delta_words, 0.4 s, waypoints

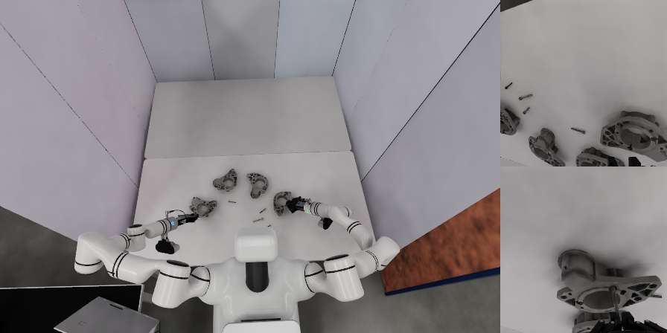R 177 1302 512, -53 73 43, -63 0 -78, 8. L -267 1243 427, 46 74 49, -89 40 23, 19. Camera 1386, -1 88 48, 100 1 0

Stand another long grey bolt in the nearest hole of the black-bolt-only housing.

R right 1 down 2 away 1 tipaway 0 close 8 L right 0 open 1
